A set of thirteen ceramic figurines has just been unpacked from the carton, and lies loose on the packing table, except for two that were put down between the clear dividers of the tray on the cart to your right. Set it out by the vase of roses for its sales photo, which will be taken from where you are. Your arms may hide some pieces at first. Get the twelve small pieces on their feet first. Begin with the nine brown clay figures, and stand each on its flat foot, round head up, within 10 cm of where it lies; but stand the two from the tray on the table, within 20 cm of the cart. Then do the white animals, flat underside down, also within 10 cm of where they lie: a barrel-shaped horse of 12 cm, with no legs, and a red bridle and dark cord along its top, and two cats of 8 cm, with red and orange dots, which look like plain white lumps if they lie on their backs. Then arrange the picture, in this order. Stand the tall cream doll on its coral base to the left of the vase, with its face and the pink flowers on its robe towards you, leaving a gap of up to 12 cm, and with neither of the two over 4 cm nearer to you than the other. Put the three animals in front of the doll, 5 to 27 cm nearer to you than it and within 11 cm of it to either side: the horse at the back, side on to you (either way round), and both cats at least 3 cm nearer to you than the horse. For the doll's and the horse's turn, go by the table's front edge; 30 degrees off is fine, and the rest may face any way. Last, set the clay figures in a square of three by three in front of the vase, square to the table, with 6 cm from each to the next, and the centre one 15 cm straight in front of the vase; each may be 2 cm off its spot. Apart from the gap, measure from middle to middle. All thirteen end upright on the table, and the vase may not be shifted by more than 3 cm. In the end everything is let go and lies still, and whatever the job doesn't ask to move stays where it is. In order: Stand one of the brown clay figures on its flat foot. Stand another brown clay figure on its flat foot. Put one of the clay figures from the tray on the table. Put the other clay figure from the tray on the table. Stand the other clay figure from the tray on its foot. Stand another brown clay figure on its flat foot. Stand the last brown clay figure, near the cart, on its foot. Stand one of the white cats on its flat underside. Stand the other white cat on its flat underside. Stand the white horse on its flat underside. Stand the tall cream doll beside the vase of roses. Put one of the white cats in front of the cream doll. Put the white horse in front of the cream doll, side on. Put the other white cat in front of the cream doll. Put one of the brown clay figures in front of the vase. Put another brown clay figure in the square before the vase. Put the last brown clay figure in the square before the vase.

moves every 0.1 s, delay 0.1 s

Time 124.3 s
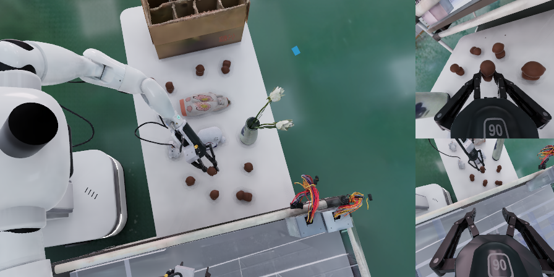C576 R493749217519586548598487483074e424666163 L508820296558553438419533452032e403735371

L501504498488487509490
L501503497488488508490
L500505497488487510490
L501505497488486509490
L501508497492491505490
